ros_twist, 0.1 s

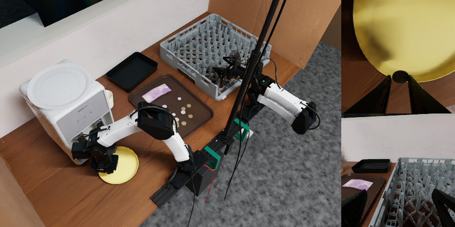R 242 -233 188, 99 11 -8, 11 -99 -2, 93. L 228 511 62, 0 2 -100, -75 -66 -1, 25. Camera -302 672 1134, 42 -42 -80, -70 -71 1

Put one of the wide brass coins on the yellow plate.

right_twist: {linear: {x: 0.000, y: 0.000, z: 0.000}, angular: {x: 0.00, y: 0.00, z: 0.00}}
right_gripper: {position: 0.093}
left_twist: {linear: {x: -0.002, y: 0.001, z: -0.046}, angular: {x: -0.02, y: 0.01, z: -0.01}}
left_gripper: {position: 0.020}
